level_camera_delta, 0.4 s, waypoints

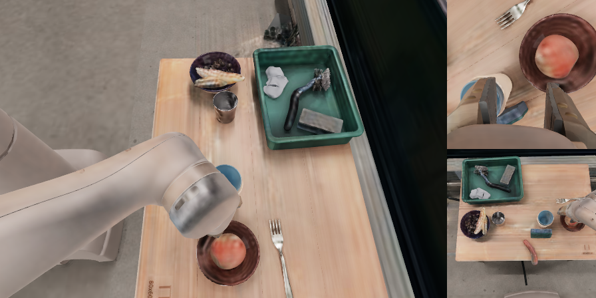R 4 608 148, 21 97 12, -46 20 -87, 65. Camera 754, 0 89 45, 100 0 0

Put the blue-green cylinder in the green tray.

R480492559489547501501
